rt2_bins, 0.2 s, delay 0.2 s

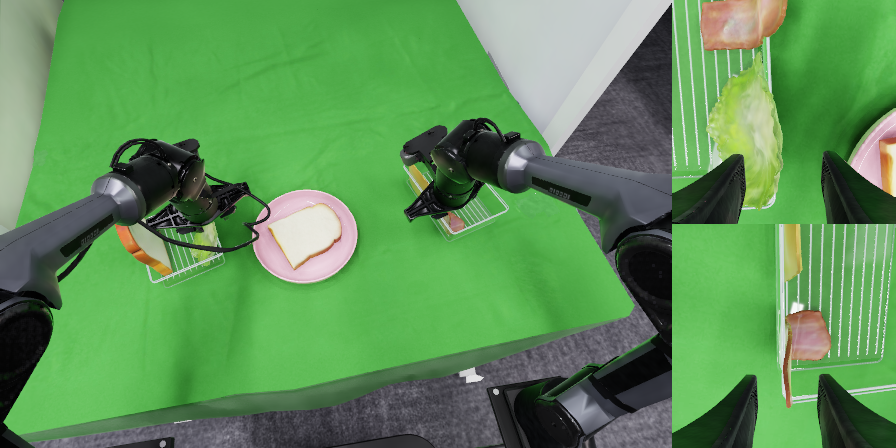R 344 -255 111, 21 -19 -96, 27 -93 25, 31. L 390 165 105, 26 6 -96, 27 -96 1, 40. Camera 11 1 692, 49 -8 -87, -17 -99 0

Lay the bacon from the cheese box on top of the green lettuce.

0 129 127 124 128 128 129 206 129 128 124 129 128 128 181
